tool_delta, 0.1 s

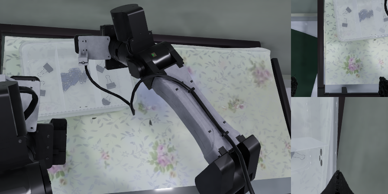R 110 726 405, -28 78 56, -18 -62 77, 0. L -47 552 124, -3 88 48, 100 0 7, 94. Camera 872, 27 90 33, 96 -29 0

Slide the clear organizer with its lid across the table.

R504492517501498501500
